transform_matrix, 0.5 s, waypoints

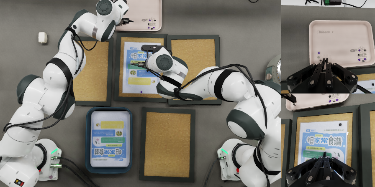R 486 -40 27, 18 19 -97, 1 -98 -19, 1. L 728 112 35, 21 -10 -97, -5 -99 9, 9. Camera 209 -1 1267, 9 0 -100, 0 -100 0
right matrix: 0.983 0.014 0.183 0.486 -0.021 -0.982 0.185 -0.040 0.182 -0.186 -0.966 0.027; gripper: 0.001
left matrix: 0.976 -0.047 0.214 0.728 -0.026 -0.995 -0.101 0.112 0.217 0.093 -0.972 0.035; gripper: 0.009

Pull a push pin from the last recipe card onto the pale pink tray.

right matrix: 0.984 0.015 0.178 0.483 -0.018 -0.983 0.181 -0.041 0.178 -0.182 -0.967 0.020; gripper: 0.000
left matrix: 0.976 -0.044 0.212 0.731 -0.019 -0.993 -0.118 0.110 0.215 0.111 -0.970 0.032; gripper: 0.000
